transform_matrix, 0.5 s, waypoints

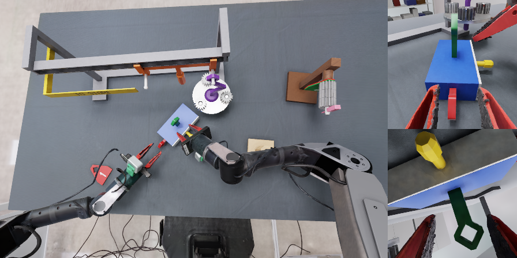R 395 64 92, 52 61 -60, -56 77 29, 45. L 326 177 75, 73 -64 -24, -67 -74 -2, 36. Camera 304 -8 717, 15 7 -99, -2 -100 -7
right matrix: -0.645 -0.561 0.520 0.395 -0.185 0.774 0.605 0.064 -0.742 0.294 -0.603 0.092; gripper: 0.045
left matrix: 0.164 -0.667 0.727 0.326 -0.176 -0.745 -0.644 0.177 0.971 -0.022 -0.239 0.075; gripper: 0.036

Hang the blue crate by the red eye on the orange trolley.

right matrix: -0.381 -0.764 0.520 0.405 -0.456 0.645 0.613 0.077 -0.804 -0.004 -0.595 0.092; gripper: 0.047
left matrix: 0.163 -0.666 0.727 0.326 -0.177 -0.745 -0.643 0.177 0.971 -0.023 -0.239 0.075
